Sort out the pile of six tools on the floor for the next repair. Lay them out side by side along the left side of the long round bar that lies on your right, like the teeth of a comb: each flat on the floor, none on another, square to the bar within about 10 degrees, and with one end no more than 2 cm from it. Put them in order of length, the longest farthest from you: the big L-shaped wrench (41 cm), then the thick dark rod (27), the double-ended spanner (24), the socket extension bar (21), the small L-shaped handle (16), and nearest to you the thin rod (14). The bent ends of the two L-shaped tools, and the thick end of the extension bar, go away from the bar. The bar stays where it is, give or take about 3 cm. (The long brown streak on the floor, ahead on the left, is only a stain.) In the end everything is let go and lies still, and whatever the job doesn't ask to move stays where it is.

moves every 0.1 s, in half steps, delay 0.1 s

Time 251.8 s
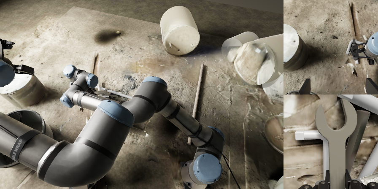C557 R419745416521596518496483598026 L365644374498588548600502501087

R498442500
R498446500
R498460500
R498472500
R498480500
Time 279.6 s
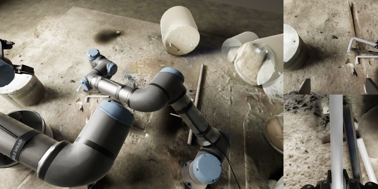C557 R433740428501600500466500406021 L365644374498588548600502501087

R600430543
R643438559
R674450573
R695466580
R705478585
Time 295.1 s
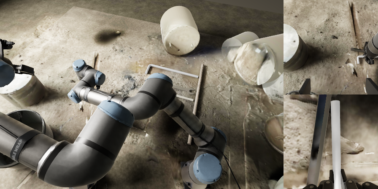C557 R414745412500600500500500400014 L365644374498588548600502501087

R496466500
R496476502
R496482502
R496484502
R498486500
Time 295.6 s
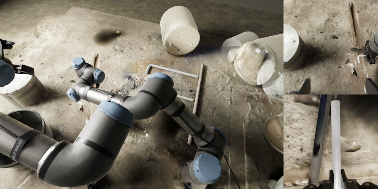C557 R414742412500600500500500400014 L365644374498588548600502501087

R498488500
R498488500
R498490500
R498490500
R498492500
R498492500
R498494500
R498494500
R498494500
R498494500
R498494500
R498494500
R498496500
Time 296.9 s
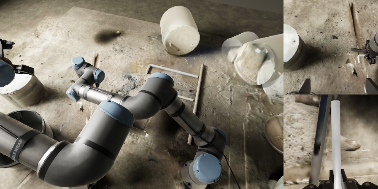C557 R414740412500600500500500400015 L365644374498588548600502501087

hold
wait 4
R512480497
R522460496
R569442491
R611434488
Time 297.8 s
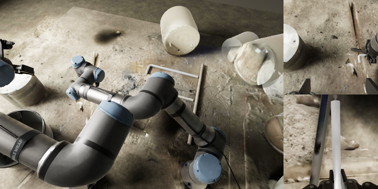C557 R415738411500600500500500400015 L365644374498588548600502501087

R659442484500506500490
R691452480500508500490
R713468476500512500490
R725480475500514500490
R731490473500516500490
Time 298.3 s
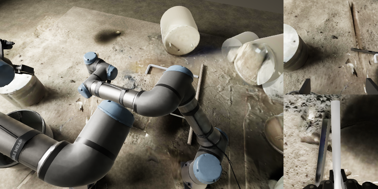C557 R437729409500600500497500400015 L365644374498588548600502501087

R733498472500518500490
R735502472500520500490
R735504472500520500490
R737504472502520500490
R734504470502520498490
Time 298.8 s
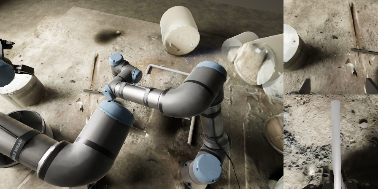C557 R472728405500600500487500401015 L365644374498588548600502501087

R734504470502520498490
R734504470500520498490
R734504470500520500490
R734504470500518500490
R734506470500518500490
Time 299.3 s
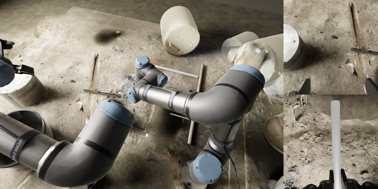C557 R507728401500600501477501403015 L365644374498588548600502501087

R734510470500518500490
R732522470500514500490
R730532471500512500490
R708554472500508500490
R687570474
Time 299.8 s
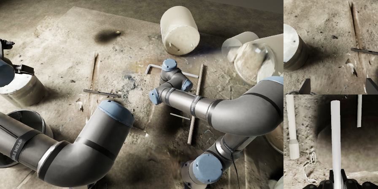C557 R542730397500600501469501405015 L365644374498588548600502501087

R641582479
R601590484
R561582489
R536572493
R518556495
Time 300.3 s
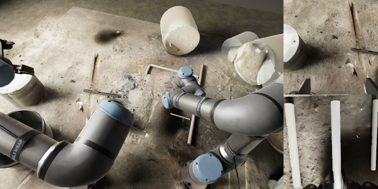C557 R562741395500600501468501405015 L365644374498588548600502501087

R510544495
R506534496
R504526498
R504518498500500500517
R504514498500500500517
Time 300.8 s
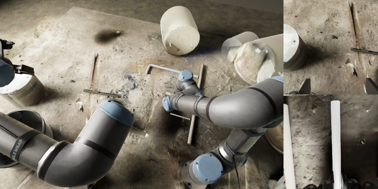C557 R564747395500600501468501405015 L365644374498588548600502501087

R502510498500500500517
R502506498500500500517
R502506498500500500516
R502504498
R502504498
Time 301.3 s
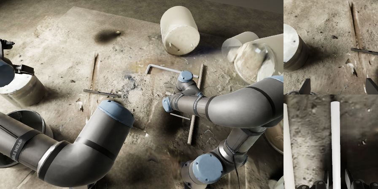C557 R564748395500600502468502405032 L365644374498588548600502501087

R502504498
R502504496
R502504496
R502504496
R502504498
R502504498
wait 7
R500472500
R500442500
R470402504
R439370511
R389374520500498500506
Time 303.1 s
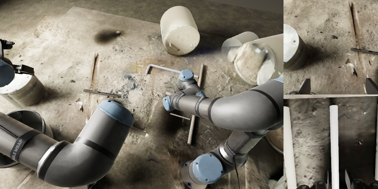C557 R564745394500600501468501405032 L365644374498588548600502501087

R347388526500498500506
R316416532500496500506
R294440536500494500506
R282462537500494500500
R276478537498492500500
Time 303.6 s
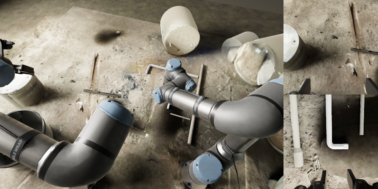C557 R541728399500600501469501405038 L365644374498588548600502501087

R274488537498492500500
R272494537498492500500
R272496537500492500500
R270498537500492500500
R270500537500492500500
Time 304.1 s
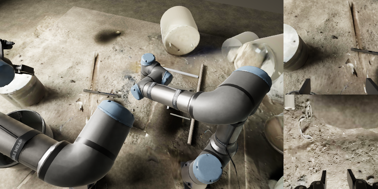C557 R508727405500600501473501404038 L365644374498588548600502501087

R270500537500492500500
R272500537500492500500
R272500537498492500500
R272504537498492500500
R272508537498492500500
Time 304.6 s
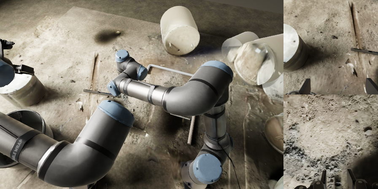C557 R473727411500600500477500403038 L365644374498588548600502501087

R276520537500492500500
R280532537500494500500
R308550531
R334566527
R379572517
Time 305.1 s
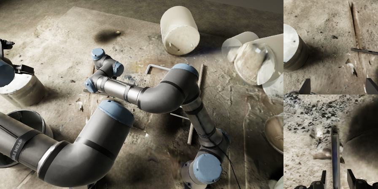C557 R441730417500600500480500402038 L365644374498588548600502501087

R419574510
R450554506
R472536502
R484520501
R492510499
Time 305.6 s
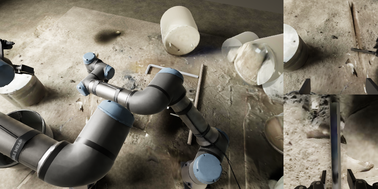C557 R429740419500600500480500402038 L365644374498588548600502501087

R494504498
R496500498
R496500498
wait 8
R502508500
R500516500
R500522500
R500526498
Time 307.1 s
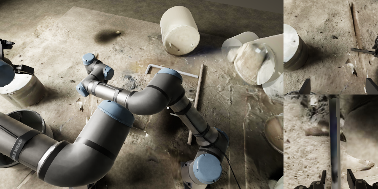C557 R428741419500600500481500402038 L365644374498588548600502501087

R500528498
R502528498
R502528500
R502528500
R502526500
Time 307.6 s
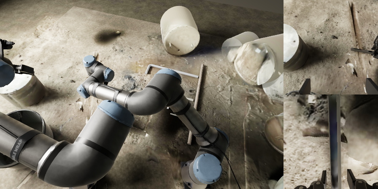C557 R428745419500600500480500402038 L365644374498588548600502501087

R502526500
R502524500
R500522500
R500516500
R500512500
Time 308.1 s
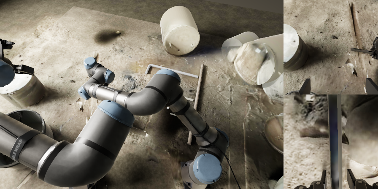C557 R428748419500600500480500402038 L365644374498588548600502501087

R502508500500498500463
R502506500500498500463
R502504500500498500463
hold
R502500500500500500471
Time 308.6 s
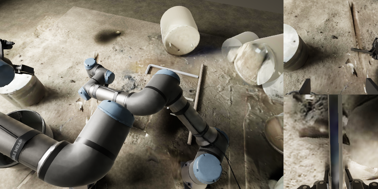C557 R428749419500600500481500402025 L365644374498588548600502501087

R502498500500500500480
R502490500500500500479
R502480500500500500479
R502462500
R502446500
R498440500
R496440502
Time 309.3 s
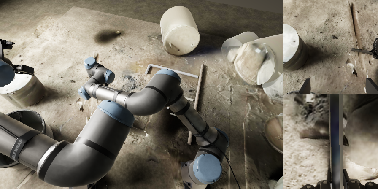C557 R428747418501600500481500402021 L365644374498588548600502501087

R496454502
R496468502
R496476502
R498482502
R498484502
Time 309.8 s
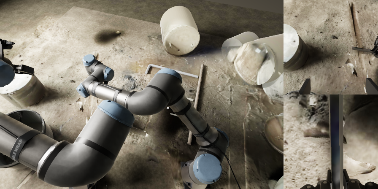C557 R428743418501600500481500402021 L365644374498588548600502501087

R498486502
R498488502
R498488502
R498488502
R498490500
R498494500
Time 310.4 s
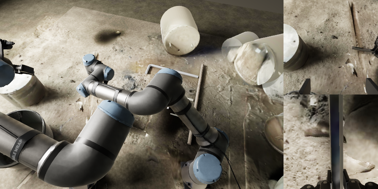C557 R428741419500600500481500402021 L365644374498588548600502501087

hold
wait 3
R510478501
R518456505
R565436513
R608424524498502498490
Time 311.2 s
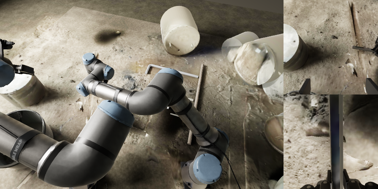C557 R428738419500600500481500402021 L365644374498588548600502501087

R657432534
R692444542498504498490
R714462546
R724476549500506500490
R730488549500506500490
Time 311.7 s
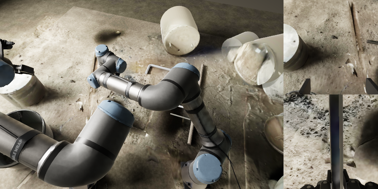C557 R451729424500600500480500402021 L365644374498588548600502501087

R734496548500508500490
R736500548500508500490
R736500548500508500490
R736502548500508500490
R736502548500508500490
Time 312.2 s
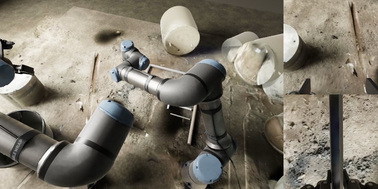C557 R486727432500600500476500403021 L365644374498588548600502501087

R736502550500508500490
R736502550500508500490
R736502550500508500490
R736502548500508500490
R736504548500508500490
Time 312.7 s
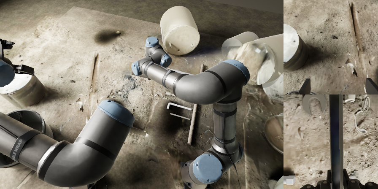C557 R518727439500600500473500404021 L365644374498588548600502501087

R736506548500506500490
R734518548
R734528546500504500490
R716550544
R698570539
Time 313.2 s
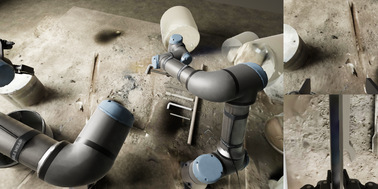C557 R556728448500600500469500405021 L365644374498588548600502501087

R651584531
R610594522
R569586513
R540578505
R522564500
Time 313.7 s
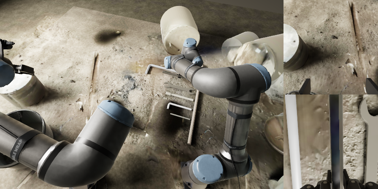C557 R578739452500600501468501405021 L365644374498588548600502501087

R512550497
R506538498
R504530498
R502522498498500500517
R502516496498500500517
